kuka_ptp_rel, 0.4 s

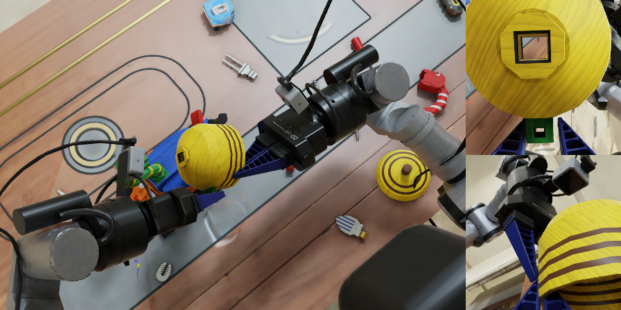R joints -30 -32 2 -97 -124 70 -130, 386 -23 240, 10 98 18, 88 0 -47, 5. L joints -75 68 -50 -91 137 67 80, 381 28 227, -7 -85 -53, -38 -47 80, 30. Camera 142 183 1201, 26 -21 -94, -63 -78 0

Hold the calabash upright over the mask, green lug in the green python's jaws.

R: PTP_REL {A1 0.54, A2 -0.59, A3 0.10, A4 -1.68, A5 0.65, A6 -1.66, A7 2.55}
R: GRIP(0.0)
L: PTP_REL {A1 -0.11, A2 3.31, A3 2.11, A4 3.11, A5 2.18, A6 6.02, A7 3.89}
L: GRIP(28.8)
